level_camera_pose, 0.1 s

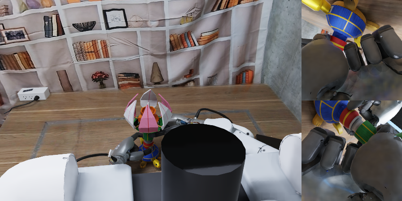R -6 678 706, -84 36 -40, 31 -28 -91, 41, tips -35 -148 228, -32 -198 229, -7 -148 128, 12 -151 122, 32 -151 116. L -11 744 705, 77 50 40, -46 -1 89, 39, tips -44 145 232, -45 195 233, -12 147 136, 10 150 133, 29 151 125. Camera 813, 0 59 81, 100 0 0
R499670426416536460531472409041t500500500i500500500m500500500r500500500l500500500 L497686426577550540454499589039t500500500i500500500m500500500r500500500l500500500

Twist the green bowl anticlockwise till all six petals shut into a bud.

R499670427423536448545472415028t500501500i500501500 L497686426577550540454499589000
